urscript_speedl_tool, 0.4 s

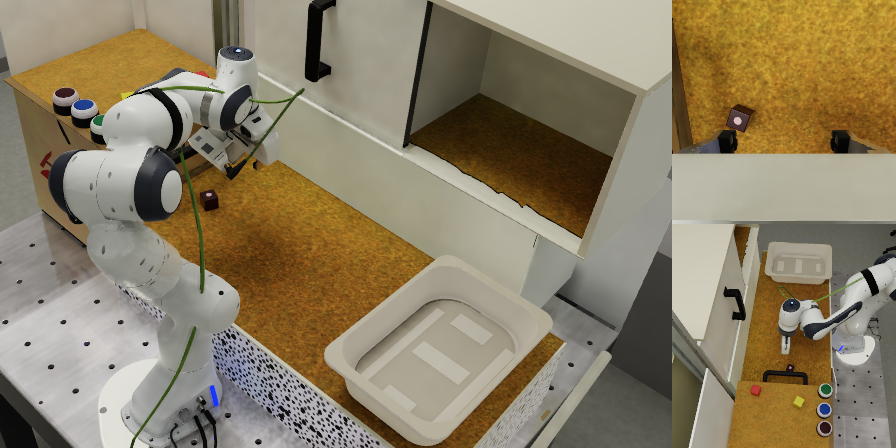R -148 1072 1463, 1 100 10, 77 5 -64, 80. Camera 1258, 4 65 75, 100 -6 0

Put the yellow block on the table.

speedl(in_tool([-0.040, -0.128, -0.049, -0.05, -0.04, 0.23]), a=5)
rq_move(0)
